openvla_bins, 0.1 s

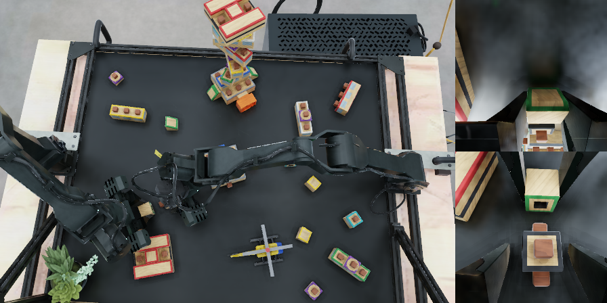R -153 129 943, -57 49 66, -45 -86 25, 57. L -213 154 931, 46 3 89, -42 -87 25, 31. Camera 959, 0 -28 -96

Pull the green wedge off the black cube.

129 128 128 128 128 128 185 128 128 128 128 128 128 0
